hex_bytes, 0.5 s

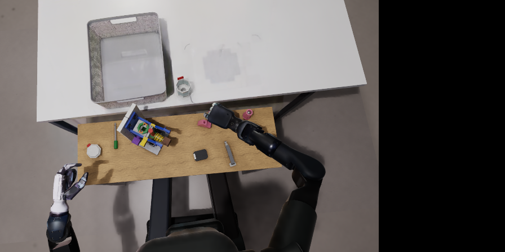R 85 1101 292, -33 94 4, -89 -33 33, 22, tips -55 90 160, -59 134 171, -48 91 112, -66 101 104, -85 106 97. L -345 878 58, 83 -8 54, -53 -35 77, 26, tips -5 95 162, -6 147 169, 13 109 112, 26 107 111, 47 108 113. Camera 1061, -1 97 22, 100 1 0

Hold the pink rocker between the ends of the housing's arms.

7BA8028A97F57FD807C91800800800800800800800800800800800800800800800800800800800800800A8C8007F4802800800800800800800800800800800800800
